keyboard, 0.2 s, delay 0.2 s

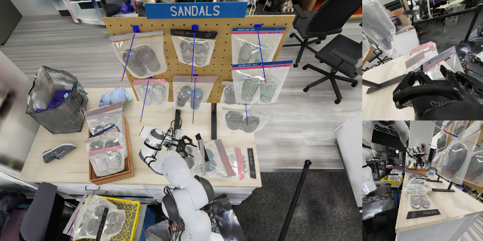R 0 1235 483, 85 49 -18, -34 25 -91, 59. Camera 1447, -6 87 49, 100 6 0

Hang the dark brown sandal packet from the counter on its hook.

> a1 r4 s12 k7 q4
